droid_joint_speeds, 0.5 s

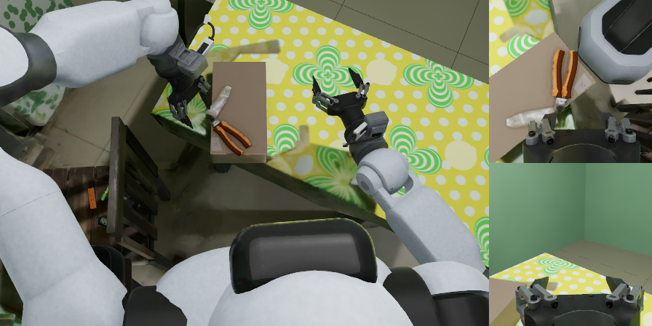R joints -70 50 12 115 39 -13 17, 544 -215 840, 96 15 -26, 15 -99 0, 89. L joints -51 -66 112 -82 -42 -11 55, 473 107 810, -19 -18 -96, -75 66 3, 64. Camera 33 36 1736, 32 -3 -95, -8 -100 0

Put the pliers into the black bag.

[0.00, 0.00, 0.00, 0.00, 0.00, 0.00, 0.00, 0.00, 0.07, -0.11, -0.05, 0.10, 0.04, -0.14, 0.02, 0.29]
